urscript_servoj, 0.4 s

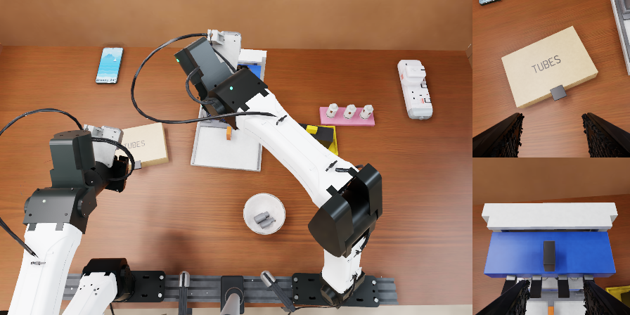R joints 43 110 108 -48 35 35, 430 4 289, 79 -8 -61, -11 -99 -1, 35. L joints 1 49 44 -43 0 14, 256 258 204, 66 2 -75, -15 -98 -16, 41. Camera -44 -21 886, 41 1 -91, 1 -100 0
servoj([0.7497, 1.9126, 1.8873, -0.8373, 0.6191, 0.6040]) # right
rq_move(155) # right
servoj([0.0160, 0.8608, 0.7667, -0.7570, 0.0063, 0.2405]) # left
rq_move(137) # left

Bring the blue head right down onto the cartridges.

servoj([0.7319, 1.9474, 1.8880, -0.8231, 0.5683, 0.5812]) # right
rq_move(153) # right
servoj([0.0419, 0.7562, 0.6896, -0.7138, 0.0530, 0.0044]) # left
rq_move(140) # left
